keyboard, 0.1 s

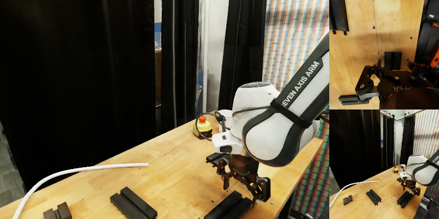R 205 456 454, 0 100 0, 63 0 -78, 84. Camera 482, -1 35 94, 100 4 0

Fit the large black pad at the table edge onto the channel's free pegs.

> f1 x1
